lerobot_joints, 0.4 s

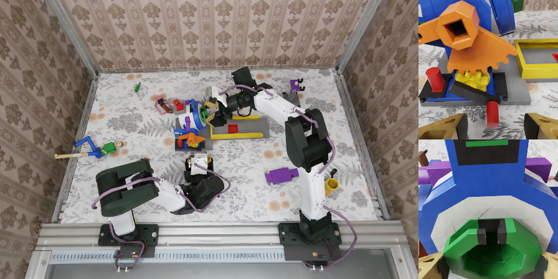R joints 25 123 97 -30 -53 -48, 407 30 138, -3 86 -50, 100 2 -2, 62. L joints -69 101 29 36 -67 -34, 254 63 72, 97 3 -25, 3 -100 -1, 42. Camera -158 1 948, 49 3 -87, 0 -100 -3
{"right_j1.pos": 25.1, "right_j2.pos": 122.9, "right_j3.pos": 97.2, "right_j4.pos": -29.7, "right_j5.pos": -52.9, "right_j6.pos": -48.0, "right_grip.pos": 66, "left_j1.pos": -68.5, "left_j2.pos": 101.3, "left_j3.pos": 29.2, "left_j4.pos": 35.9, "left_j5.pos": -67.1, "left_j6.pos": -33.5, "left_grip.pos": 45}

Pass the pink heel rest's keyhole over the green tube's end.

{"right_j1.pos": 24.8, "right_j2.pos": 123.0, "right_j3.pos": 91.8, "right_j4.pos": -17.9, "right_j5.pos": -56.4, "right_j6.pos": -44.0, "right_grip.pos": 23, "left_j1.pos": -68.5, "left_j2.pos": 101.3, "left_j3.pos": 29.2, "left_j4.pos": 35.9, "left_j5.pos": -67.1, "left_j6.pos": -33.5, "left_grip.pos": 45}
